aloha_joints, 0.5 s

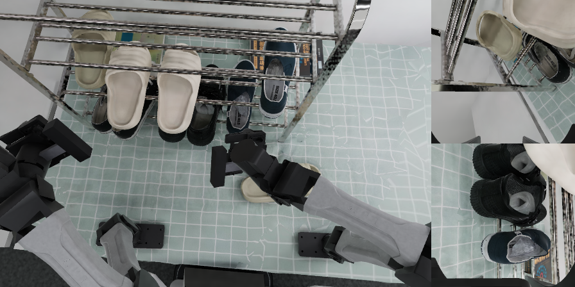R joints 60 82 65 -29 20 -47, 261 -27 190, 63 40 -67, 74 -2 68, 54. L joints 45 50 68 -53 28 87, 213 462 313, 84 19 -51, -38 -46 -80, 54. Camera 23 48 915, 30 1 -96, 5 -100 0
[0.790, 0.866, 1.180, -0.924, 0.481, 1.521, 0.73, 1.046, 1.428, 1.137, -0.502, 0.348, -0.813, 0.73]

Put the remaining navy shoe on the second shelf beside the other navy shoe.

[0.790, 0.866, 1.180, -0.924, 0.481, 1.521, 0.74, 1.054, 1.440, 1.131, -0.515, 0.369, -0.797, 0.73]
